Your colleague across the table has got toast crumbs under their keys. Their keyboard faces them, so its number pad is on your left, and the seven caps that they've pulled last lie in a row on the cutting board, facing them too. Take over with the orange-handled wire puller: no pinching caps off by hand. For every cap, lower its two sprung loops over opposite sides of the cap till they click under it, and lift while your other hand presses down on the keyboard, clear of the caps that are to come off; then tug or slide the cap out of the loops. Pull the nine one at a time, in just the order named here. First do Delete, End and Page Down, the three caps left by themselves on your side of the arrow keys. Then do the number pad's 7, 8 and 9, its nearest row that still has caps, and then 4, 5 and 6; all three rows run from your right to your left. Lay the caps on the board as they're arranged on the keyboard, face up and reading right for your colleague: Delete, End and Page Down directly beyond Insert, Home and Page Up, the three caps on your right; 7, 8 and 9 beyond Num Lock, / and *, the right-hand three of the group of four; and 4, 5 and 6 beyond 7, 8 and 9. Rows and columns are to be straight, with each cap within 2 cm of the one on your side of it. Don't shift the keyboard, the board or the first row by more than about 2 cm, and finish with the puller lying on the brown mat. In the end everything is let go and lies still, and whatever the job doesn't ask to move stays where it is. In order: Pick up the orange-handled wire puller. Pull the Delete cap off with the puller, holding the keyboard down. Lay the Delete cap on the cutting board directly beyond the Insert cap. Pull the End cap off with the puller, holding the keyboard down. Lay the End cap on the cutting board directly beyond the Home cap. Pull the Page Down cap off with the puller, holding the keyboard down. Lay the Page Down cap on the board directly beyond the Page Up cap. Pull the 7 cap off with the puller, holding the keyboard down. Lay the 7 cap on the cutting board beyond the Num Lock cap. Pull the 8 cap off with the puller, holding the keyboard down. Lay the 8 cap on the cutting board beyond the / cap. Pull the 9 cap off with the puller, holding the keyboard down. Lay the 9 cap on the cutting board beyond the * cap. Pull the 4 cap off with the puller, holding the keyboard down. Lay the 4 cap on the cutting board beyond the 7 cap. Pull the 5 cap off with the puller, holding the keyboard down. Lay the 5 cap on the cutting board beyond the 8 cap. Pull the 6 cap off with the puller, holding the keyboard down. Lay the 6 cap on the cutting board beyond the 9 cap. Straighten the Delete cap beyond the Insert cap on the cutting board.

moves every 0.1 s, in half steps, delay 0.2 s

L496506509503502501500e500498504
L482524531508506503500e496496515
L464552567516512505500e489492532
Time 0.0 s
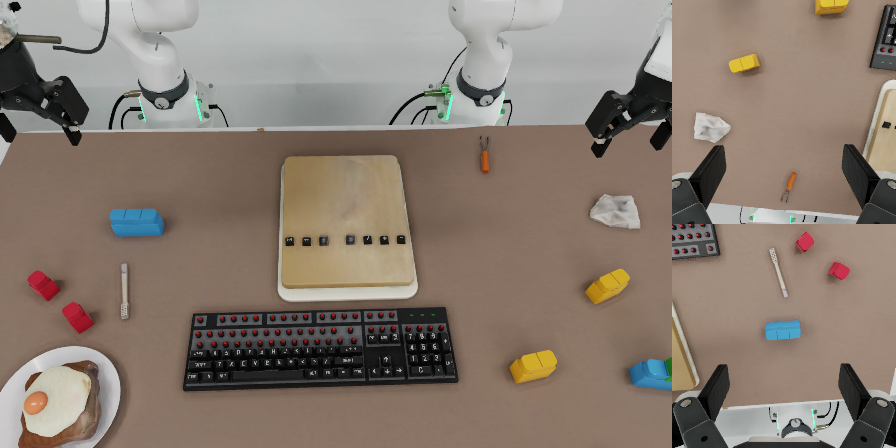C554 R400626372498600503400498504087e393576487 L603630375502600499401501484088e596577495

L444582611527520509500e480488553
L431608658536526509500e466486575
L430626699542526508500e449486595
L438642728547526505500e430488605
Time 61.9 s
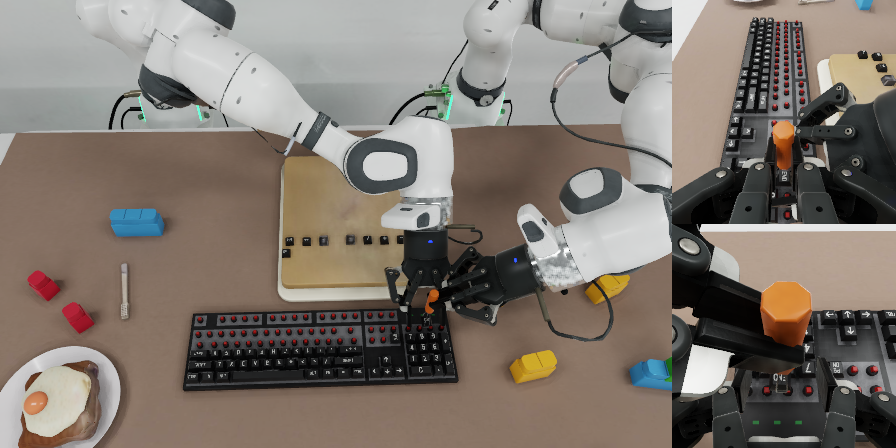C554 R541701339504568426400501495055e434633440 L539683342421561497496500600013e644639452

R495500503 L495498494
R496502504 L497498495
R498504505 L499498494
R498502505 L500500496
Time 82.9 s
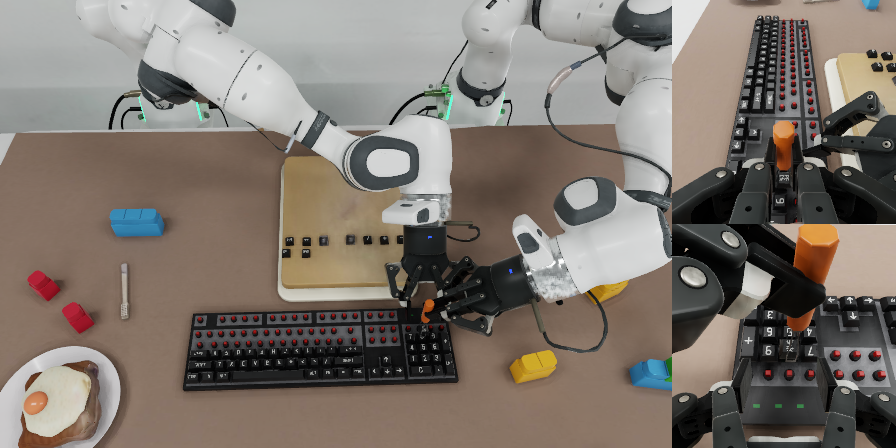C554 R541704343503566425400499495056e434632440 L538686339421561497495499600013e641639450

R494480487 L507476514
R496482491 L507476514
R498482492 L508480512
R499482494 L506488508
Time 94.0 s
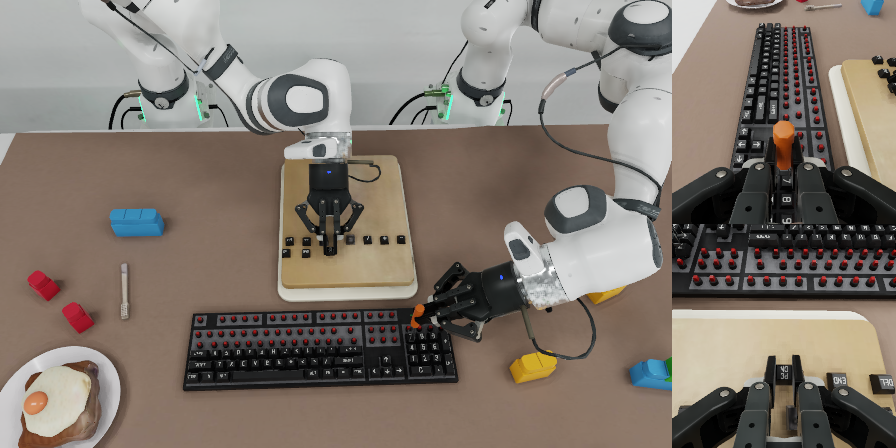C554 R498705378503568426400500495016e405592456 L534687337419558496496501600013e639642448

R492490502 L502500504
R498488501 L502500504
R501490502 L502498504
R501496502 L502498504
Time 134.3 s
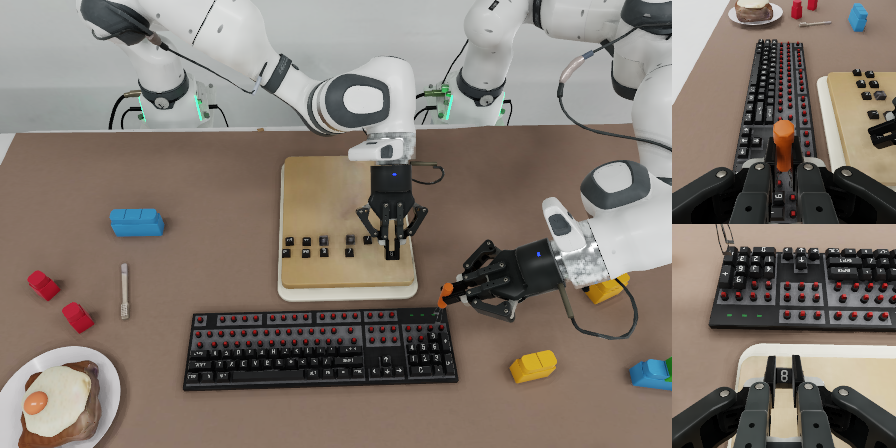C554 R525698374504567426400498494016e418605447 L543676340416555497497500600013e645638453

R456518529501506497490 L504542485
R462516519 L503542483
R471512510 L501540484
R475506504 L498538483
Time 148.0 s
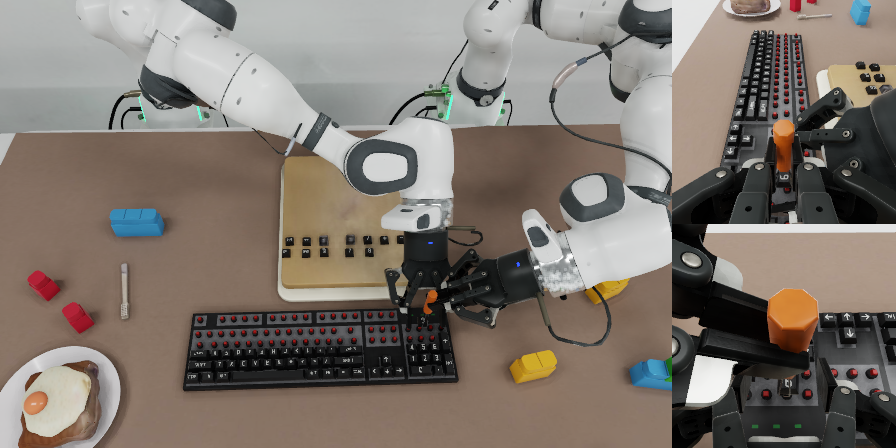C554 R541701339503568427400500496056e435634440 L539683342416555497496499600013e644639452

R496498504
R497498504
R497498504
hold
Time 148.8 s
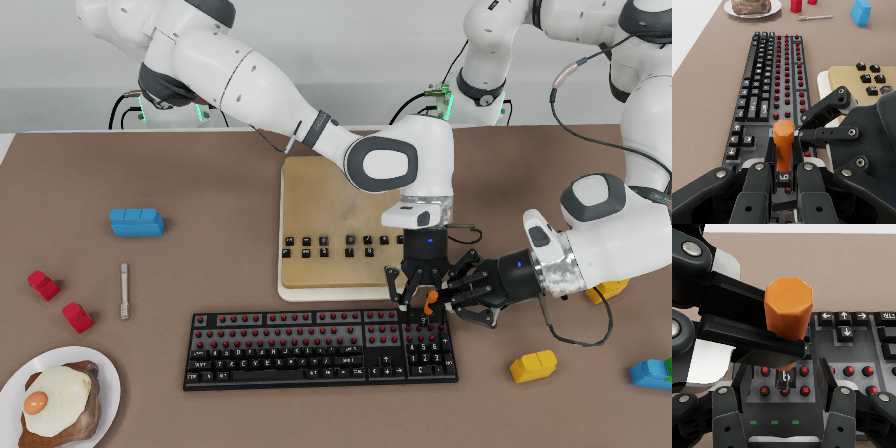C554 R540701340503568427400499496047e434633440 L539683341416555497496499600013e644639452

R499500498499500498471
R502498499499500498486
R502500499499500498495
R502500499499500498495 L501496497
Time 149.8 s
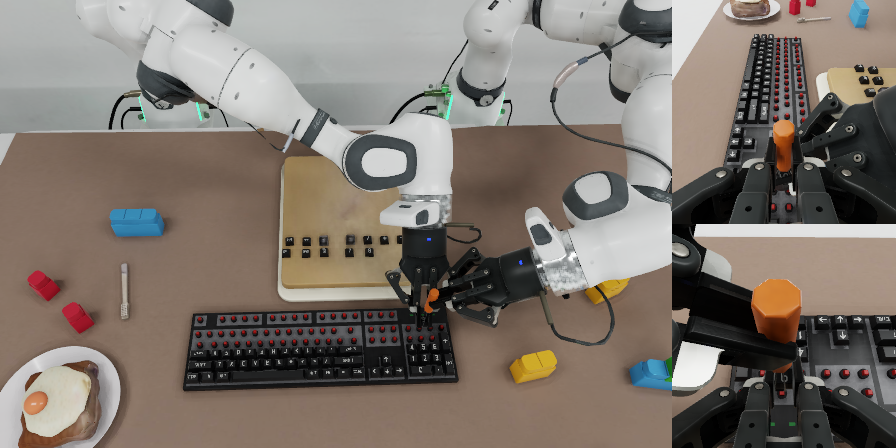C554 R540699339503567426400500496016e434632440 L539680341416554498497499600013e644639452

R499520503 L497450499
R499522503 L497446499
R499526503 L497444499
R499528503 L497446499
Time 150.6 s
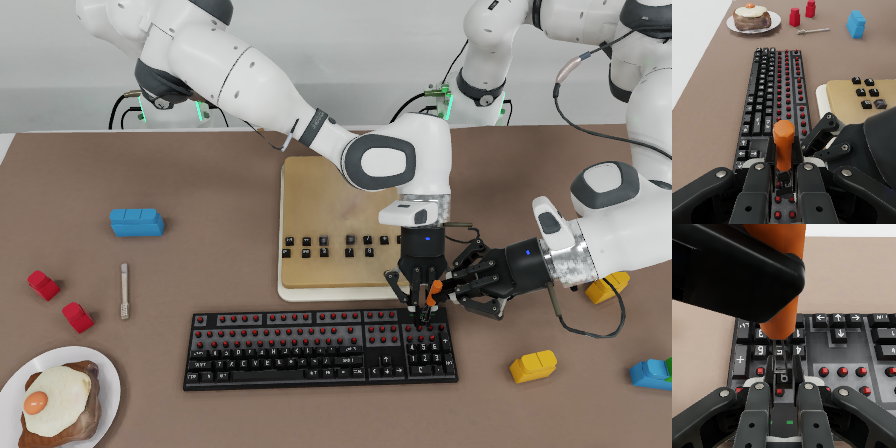C554 R538702340502568426400499496016e433631440 L538672340415553497497501600013e644638452

R511490495 L503494505504498496490
R508490494 L502494508504498496490
R506490495 L501494506504498496490
R505494497 L502494508504498496490
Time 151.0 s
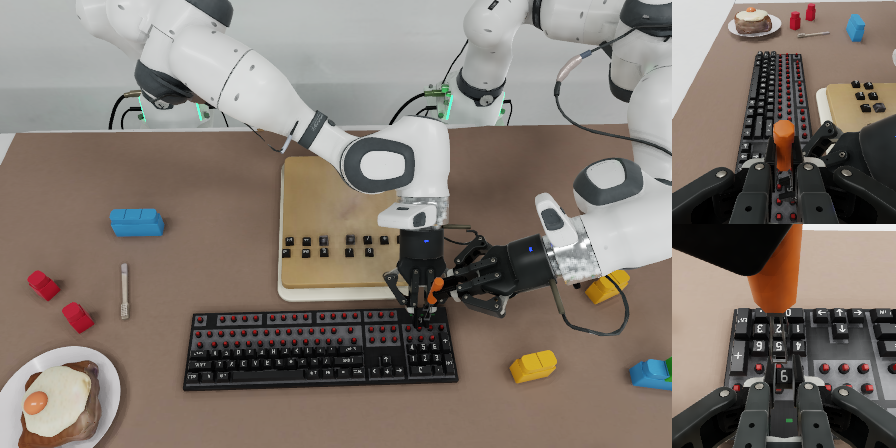C554 R539701340503568426400500496016e433631440 L538671340415553497497501600013e644637452

R505500497 L501496506504498496490
R504502498 L503498505502498495490
R502504499 L503502505
R502504499 L502506504
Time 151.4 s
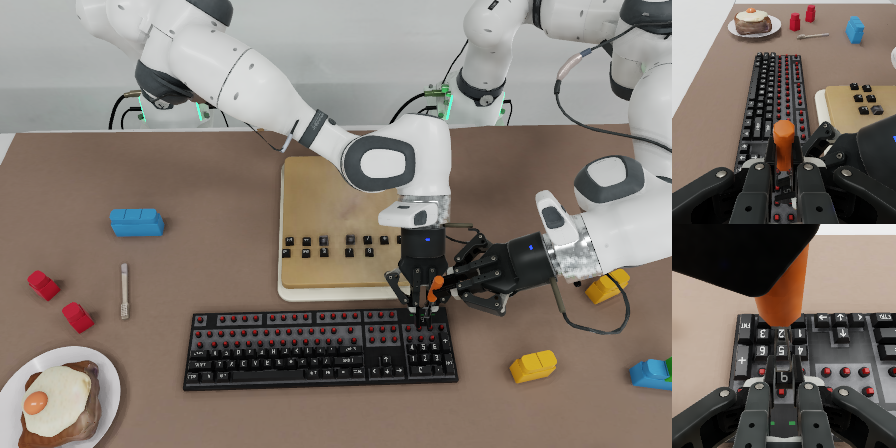C554 R539700339503568426400500496016e433632440 L539670341416554497496500600013e643636453

L500506504
L497506504
L497504504
hold
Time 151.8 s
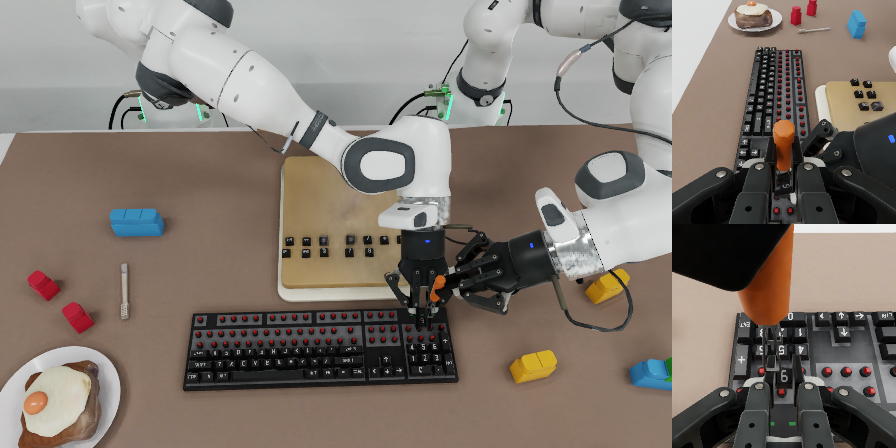C554 R539701339503568427400500496016e433632440 L539670341417556497496500600013e643634453

hold
hold
hold
hold
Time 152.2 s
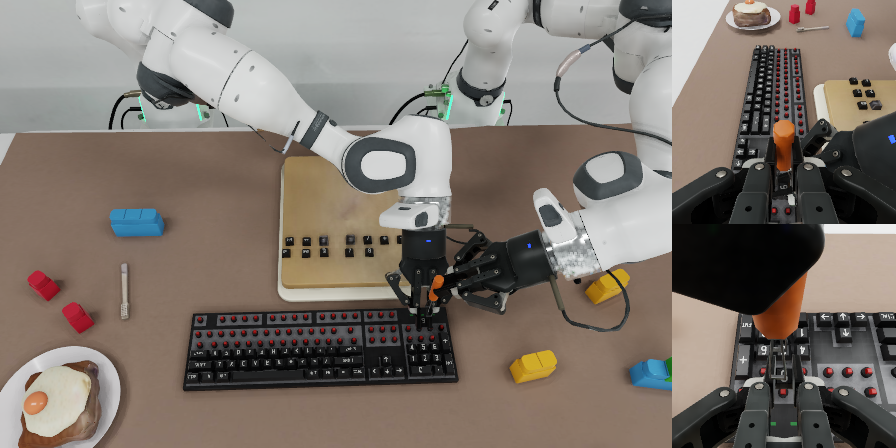C554 R540701339503568427400500495016e434632440 L539671341417556497496499600013e643634453

L497496499
L497496499
L497496499
L497496499
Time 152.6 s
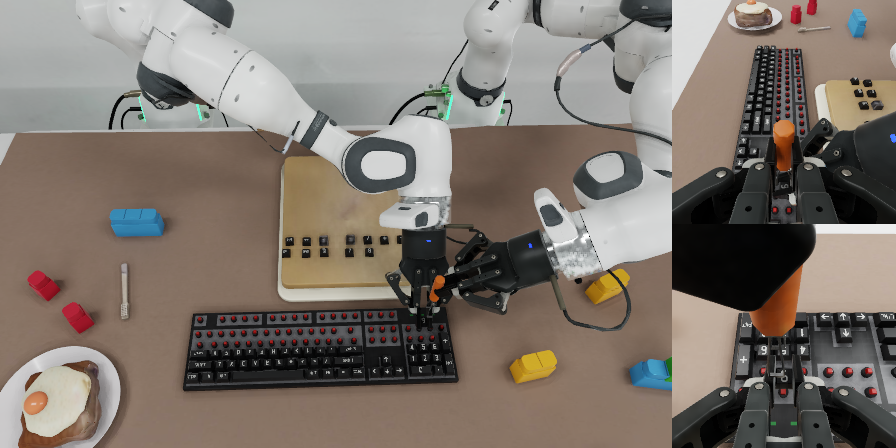C554 R540701339503568427400500495016e434632440 L539671341417556497496500600013e643634453

R499500503
R498500505
R497498513
R496496520
R492490533
R488486547
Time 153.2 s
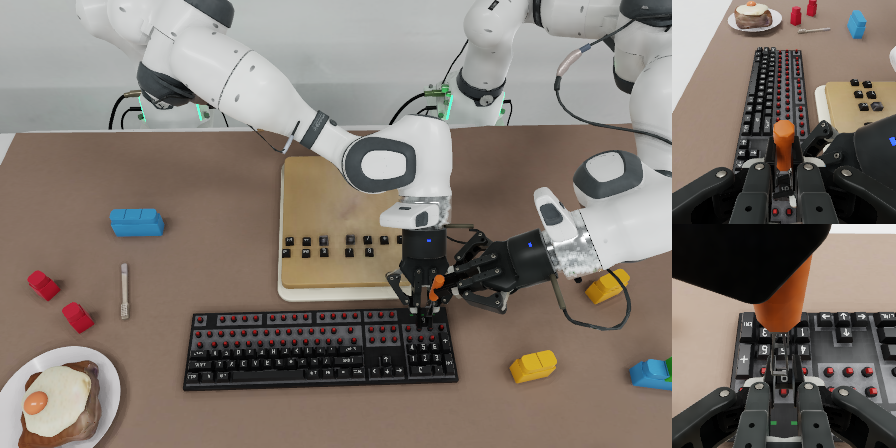C554 R540701340504568427400500495016e434632440 L539670341417555497496500600013e643634453

R478478563 L498500496
R467468573 L496500493
R454466581 L493500486
R444468589 L489502479
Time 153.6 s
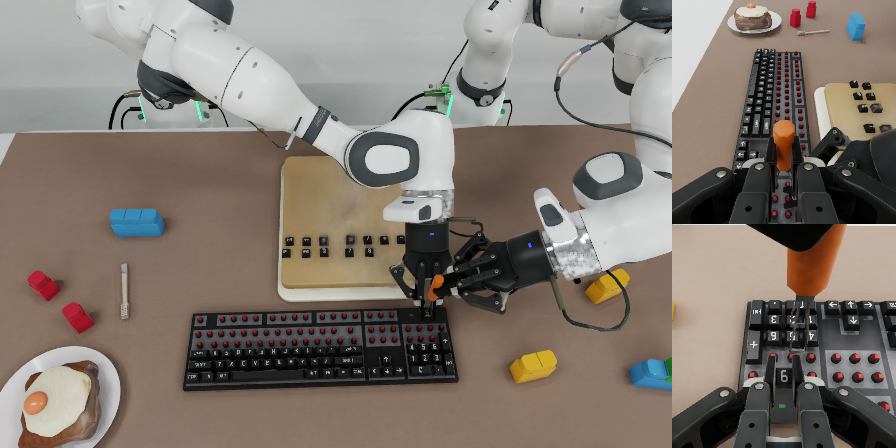C554 R542700345505568427400501494016e433629440 L538670341416554497496499600013e643635453

R436476595 L485504470500500500490
R431484599 L480506461
R429490599497504504490 L478514455
R426494598497506504490 L478522455500500500490
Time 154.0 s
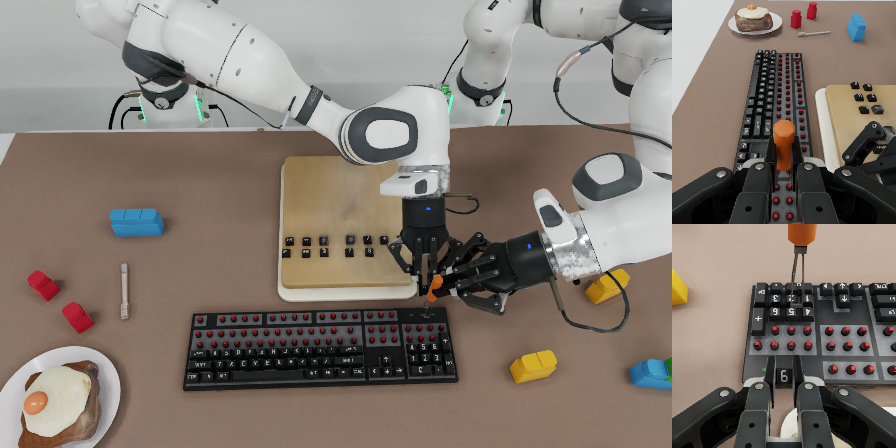C554 R540697356506568427400501494016e429620442 L537670340416554496496500600013e642635452

R426498593497506504490 L482530460
R425500587497506504490 L486534462
R427504577499506503490 L491538469
R428508570499506503490 L495540473
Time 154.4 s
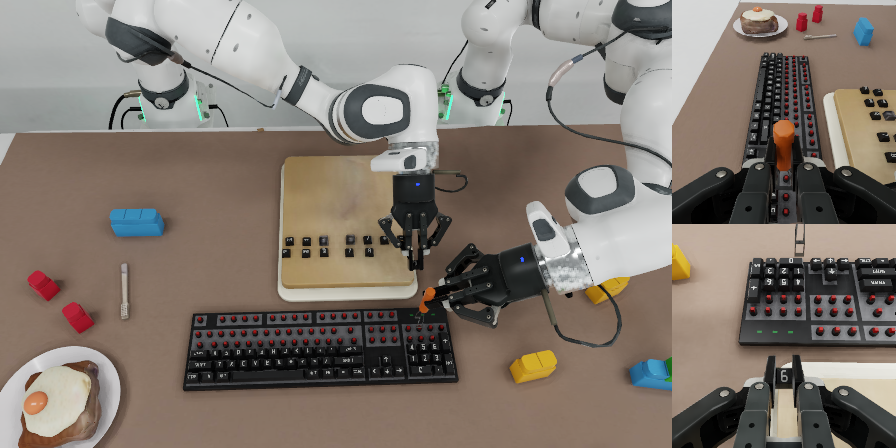C554 R537697369506568427400501493016e425612445 L534673336415553496495498600013e639638449

R432514556499506503490 L498542479
R437518548499506503490 L500544482
R444520535499508503490 L500544482496502496490
R448518526499506503490 L500544482496502496490
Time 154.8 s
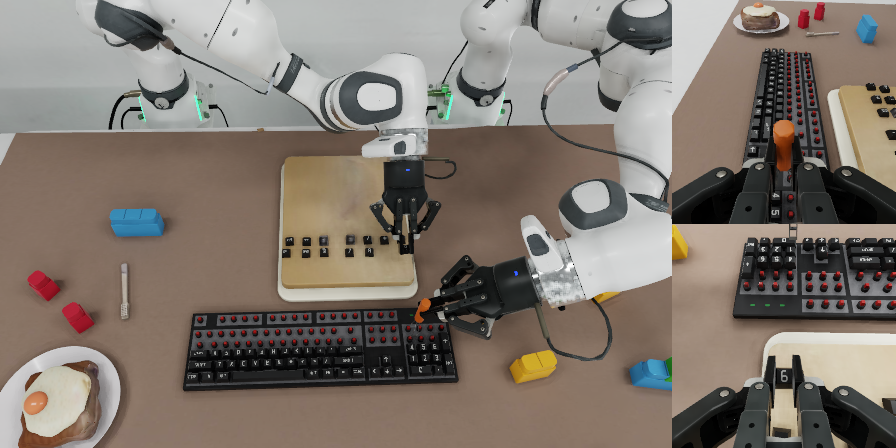C554 R534699377506568427400501493016e423608447 L534678335415552497495497600013e637641447

R453512517498506501490 L500540482496502496490
R454506510496506502490 L498538483496500496490
R456504506496506502490 L499532480493500495490
R458504505496506502490 L500528482493500495490
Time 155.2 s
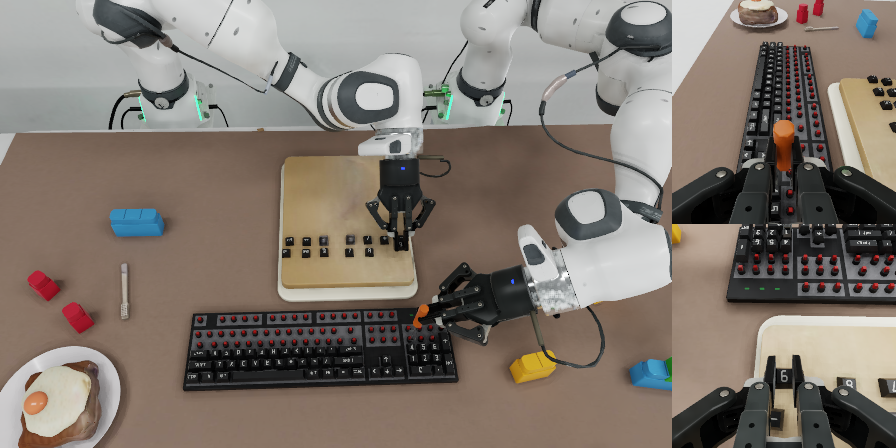C554 R532701379505569427400501493016e422608447 L534683335414551498496497600013e638643447

R458506505496506502490 L499522485495502494490
R460510505496506502490 L499518485495502494490
R459514503496506502490 L499516485494502492490
R459516503496506500490 L501514484494502492490
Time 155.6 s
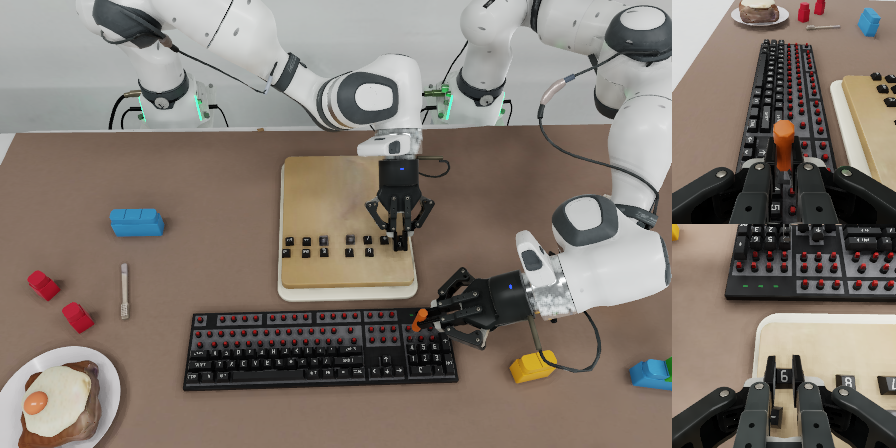C554 R532702379505569428400500493016e422608447 L534685334414550498495497600013e638644447

R459516503496506500490 L501512484494500492490
R462516504496504500490 L501512484494500492490
R463512503496504500490 L501512484494500492490
R463510503496504500490 L500510487496500493490
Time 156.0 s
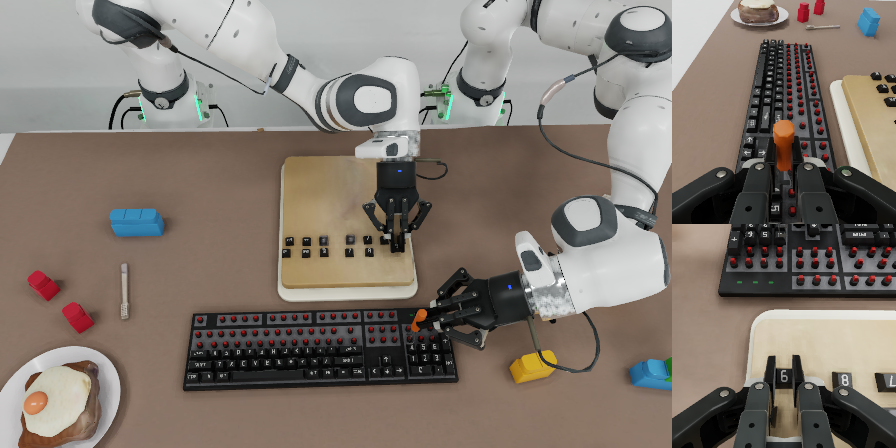C554 R531704380504569428400500494016e422608447 L534686334414551497496498600013e637645446

R465506502496504500490 L501508488
R467506501496504500490 L501504493
R467504501496504500490 L503500496
R467504501496504500490 L504500500
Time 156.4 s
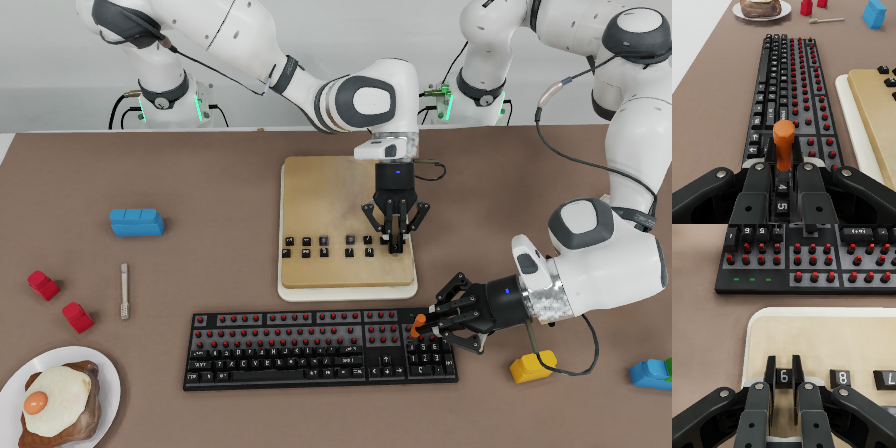C554 R530704380504569428400500494016e422608447 L533687332415553496495499600013e636645446

R467504501496504500490 L506498504
R470502502 L504500504
R474496502 L503500505
R483492502 L503500505
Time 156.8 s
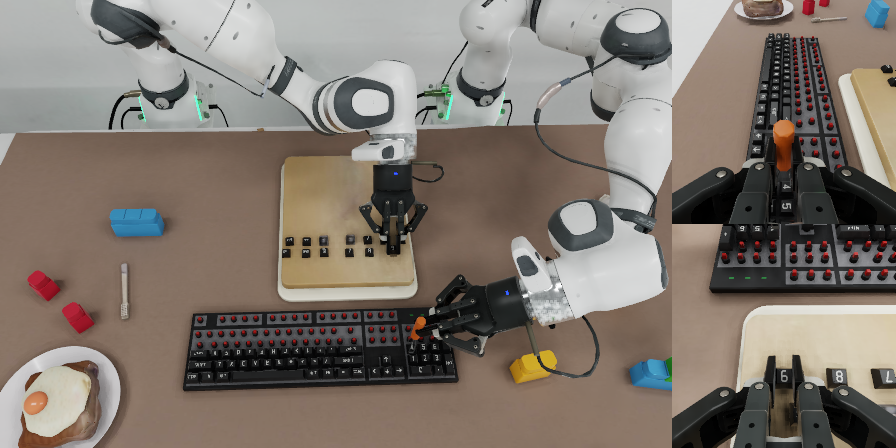C554 R528706380503569427400500496016e421607447 L533687332415553496495500600013e636645445

R492490502 L503500505
R498492501 L503500505
L503500505
R504502500 L501500506
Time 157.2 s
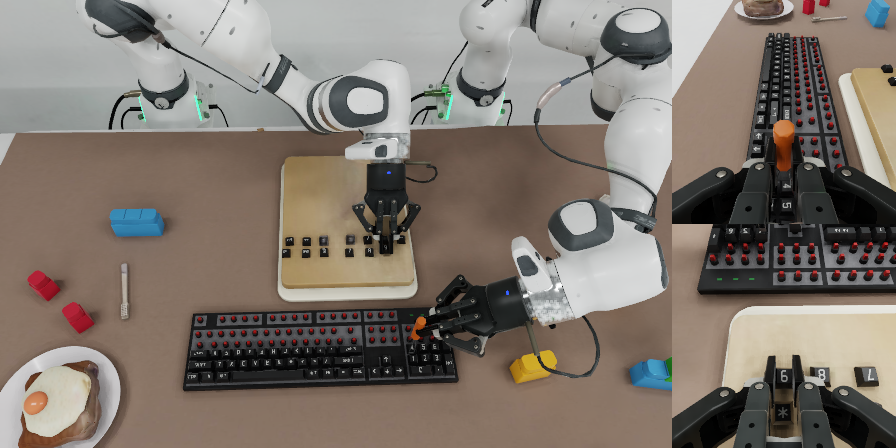C554 R526705380502567426400500496016e420605448 L534687332415553496495500600013e636645445

R504506500 L501500506
R504506500 L500500504
R506506499 L500500504
R507506501 L500500504
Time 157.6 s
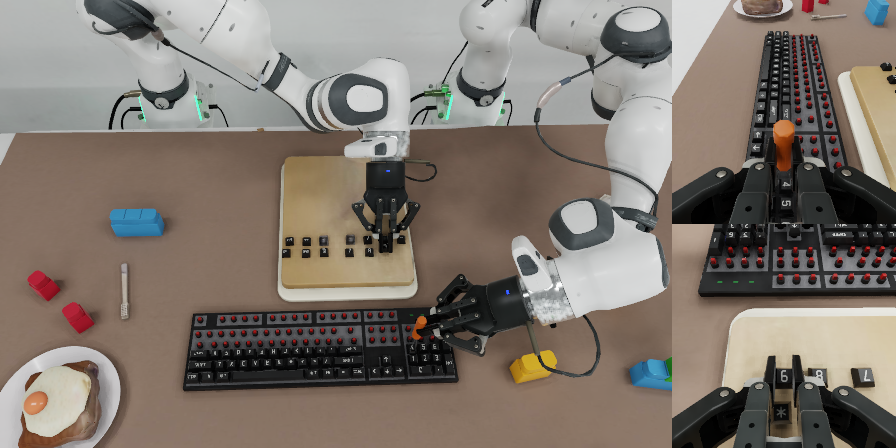C554 R525704380503567426400500496016e420605448 L534687332416554497496500600013e636644445

R507506501 L500498504
R507506501 L500498504
R507506501 L500498504
R507506501 L499498503
R504506500
R504506500
R504504500
R504504500
R504502498
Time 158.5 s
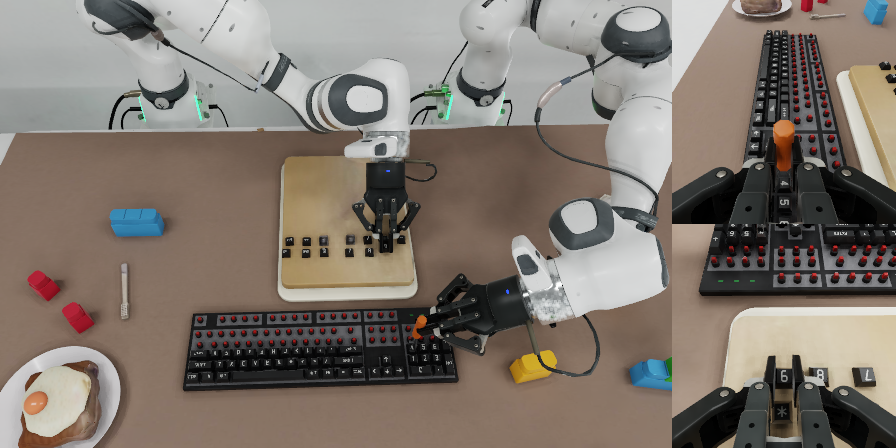C554 R526705380503567426400500496016e420605448 L534687333416554497496500600013e636644446

R504502498
R503500496
hold
hold
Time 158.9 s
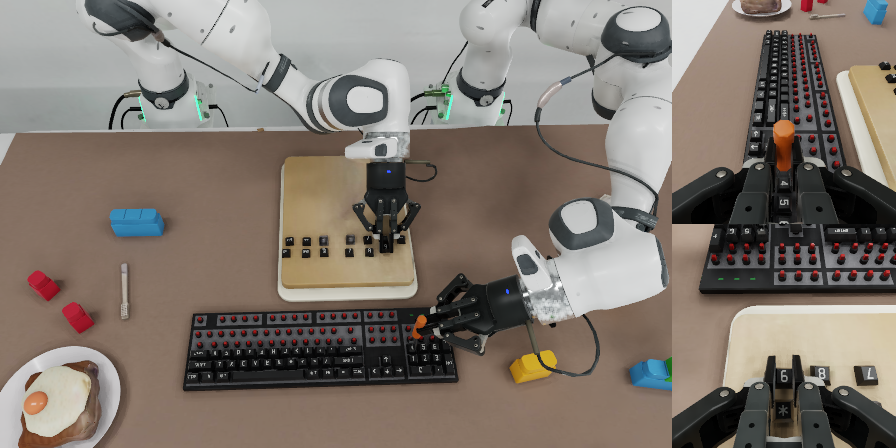C554 R526705380503568426400500496016e420605448 L534687333416554497496500600013e636644446

hold
hold
hold
R500502500
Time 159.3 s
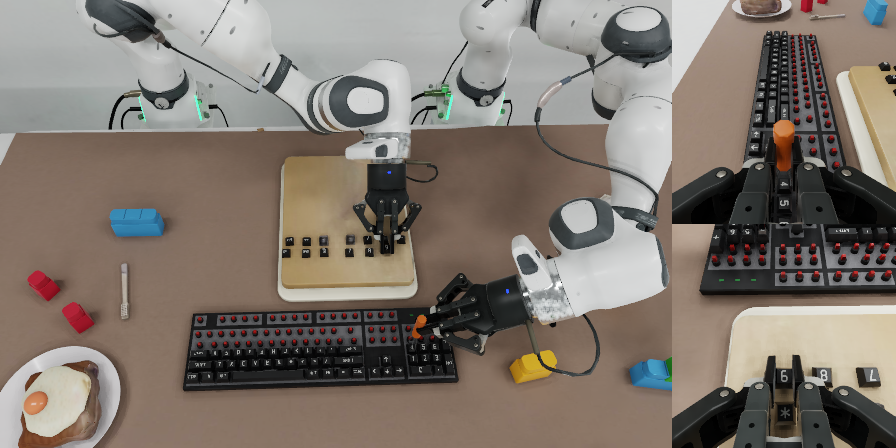C554 R526705380503568426400500496016e421606448 L534687333416553497496499600013e636644446

hold
R500504500500500500514
R499506498500500500506
R499504498498500501506 L497500499
hold
R501494497
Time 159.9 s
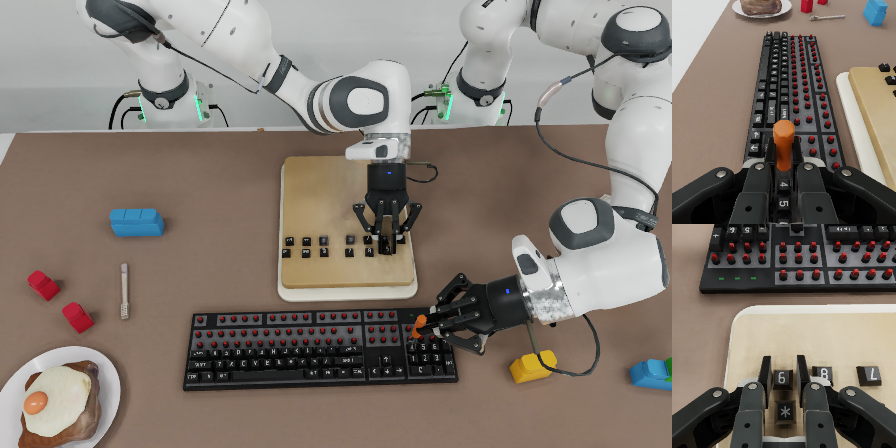C554 R526706380503568427400500496022e421606447 L534687333416553497496499600013e636644446

R501486497
R501472497
R499460498
R500454496
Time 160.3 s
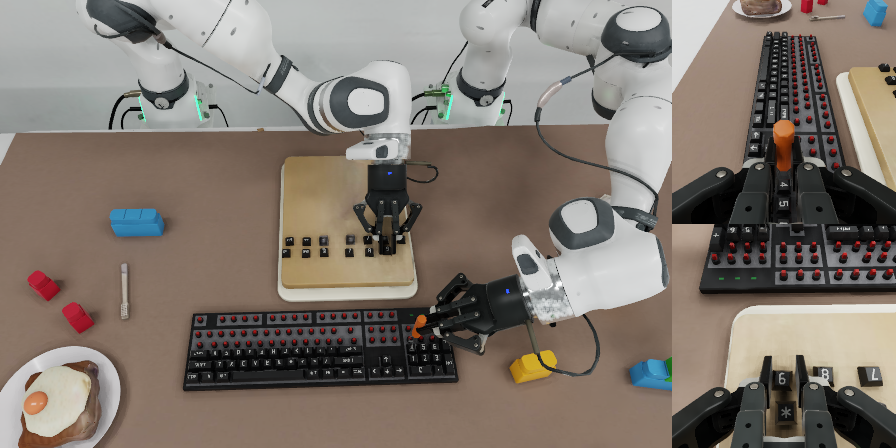C554 R527705379503568426400500496022e421606448 L534687333416553497496499600013e636644446

R498448492
R497454481
R500462473
R503472461
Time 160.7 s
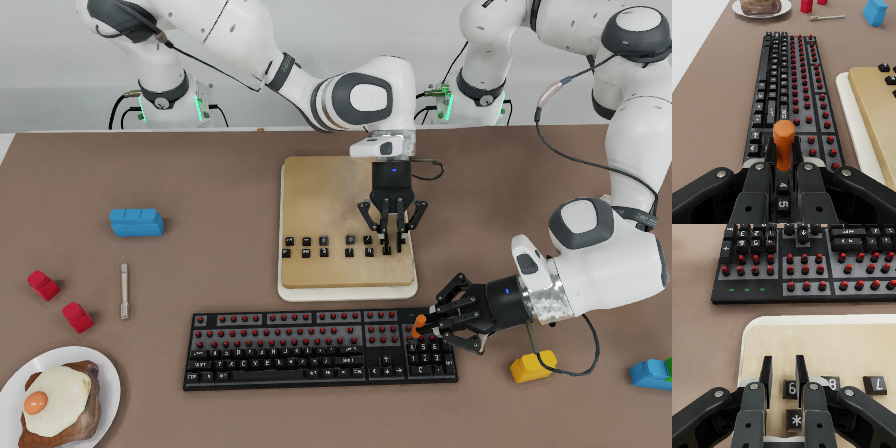C554 R529701378504567426400501496022e421606448 L534687333416553497496499600013e636644446

R510484453
R518494442 L499504498
R528504435 L500504500
R537508430 L500508500
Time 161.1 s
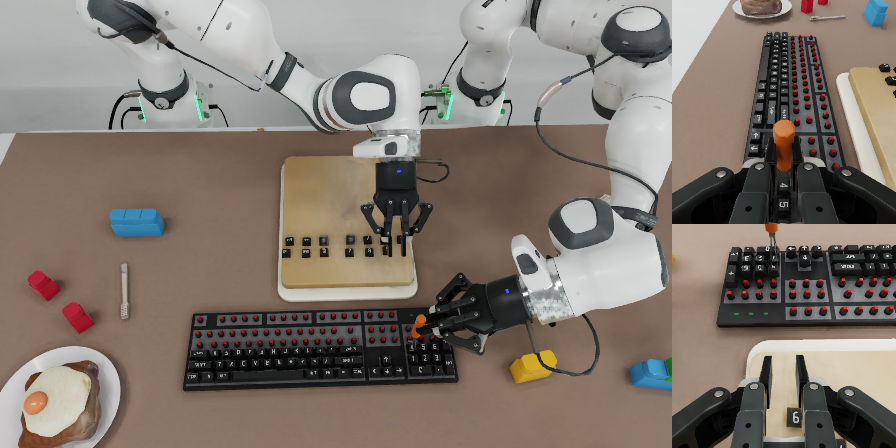C554 R530696370503566425400501496022e422608446 L534687333415553497496499600013e636644446

R542510427 L500510500
R542508427 L500514500
R543506429 L502518499
R539510436 L501520497
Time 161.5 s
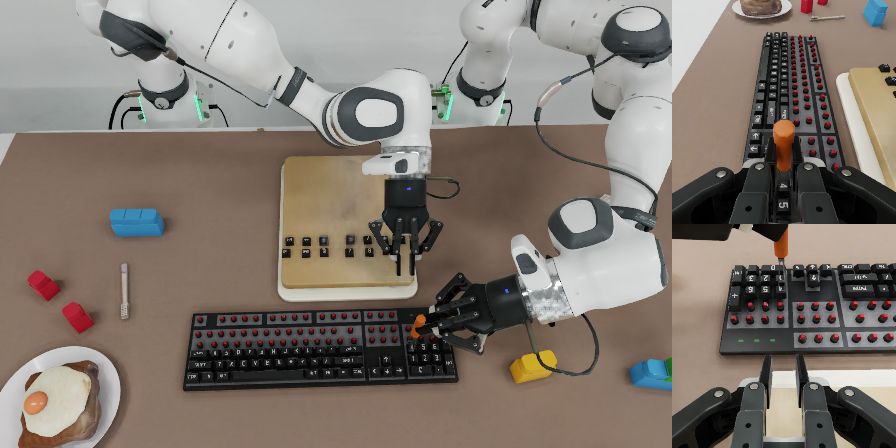C554 R534697360502567425400500497022e425614444 L533687333415553497496499600013e636644446

R537512439 L501520497
R533522450 L499518498
R530528458 L499518498
R525532470 L499518498
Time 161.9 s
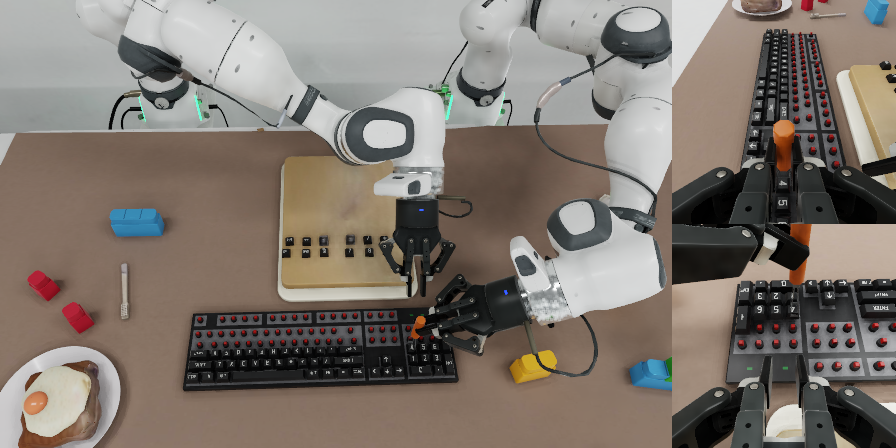C554 R538700352502567426400499497022e430623442 L534689333416554497495499600013e636644446

R521532476 L499520498
R516518483 L498518496
R513512487497494499500 L499518498
R513508489497494499500 L499520498
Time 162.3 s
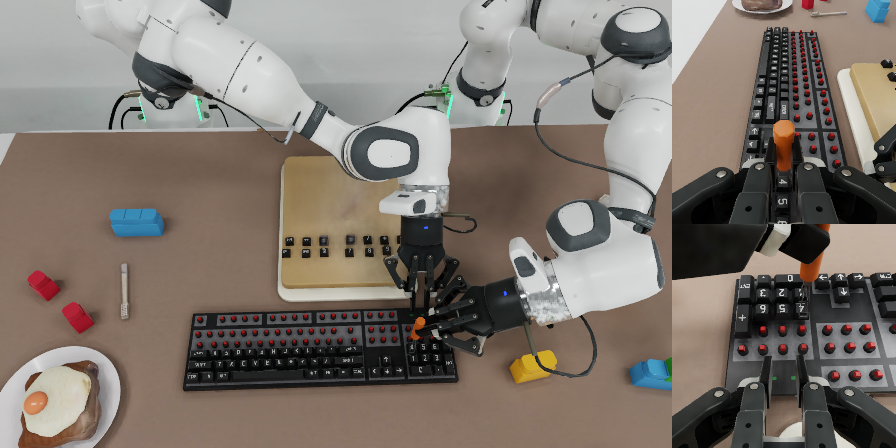C554 R540707349501569427400499498022e433629441 L534689333416554496495499600013e636644446

R512500492496494500500 L499520498
R512498492496496500500 L499522498
R512498492495496498500 L499522498
R512496492495496498500 L497522499
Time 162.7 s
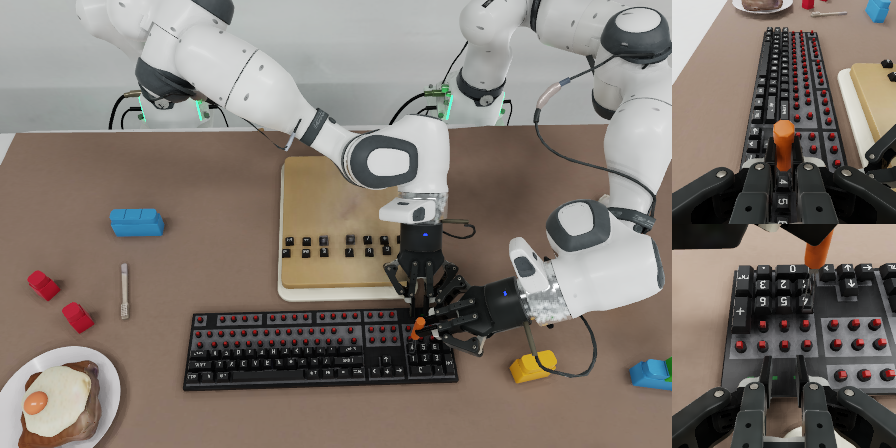C554 R540710349501569428400499497022e434631440 L534689333416554496495499600013e636644446

R510496493495496498500 L497520499
R510496493495496498500 L497518499e494504496
R510498493 L497516499e494502496
R510502493 L497514499
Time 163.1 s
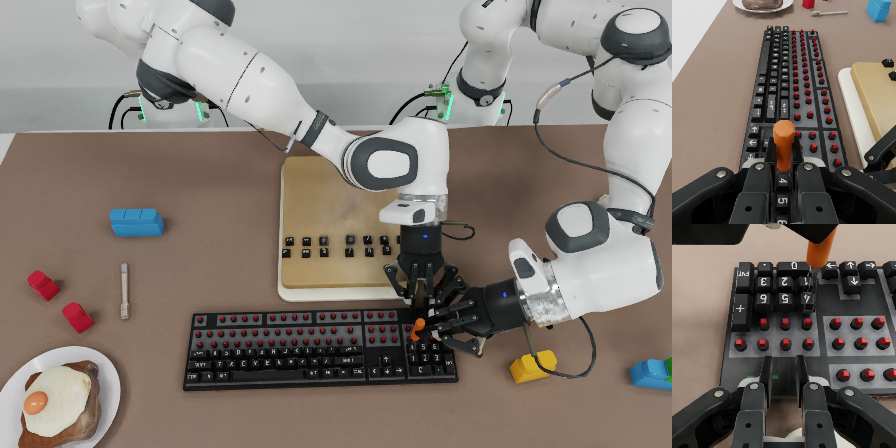C554 R540710348502569427400499497022e434631440 L534690333416554496495498600013e636645446

R509504496 L497506499
R509506496
R509508496 L497500499
R509510496
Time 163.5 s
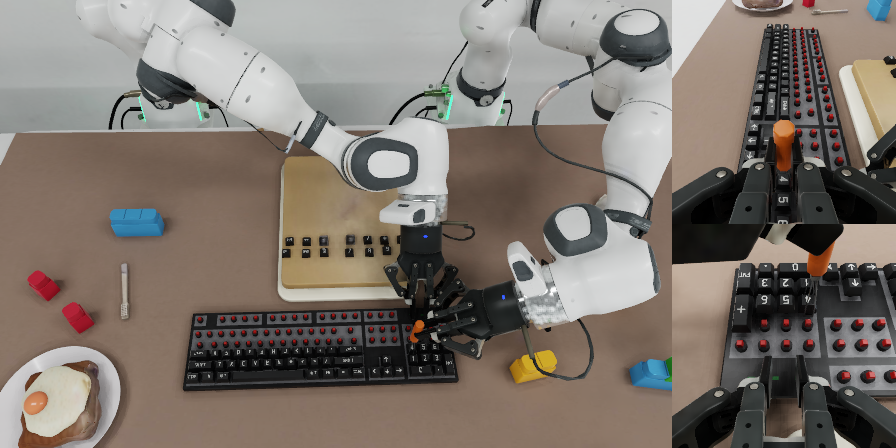C554 R540710348502568427400499496022e434632440 L534692333416553496495499600013e636645445

R509510496
R509510496
R507510496
R507510496
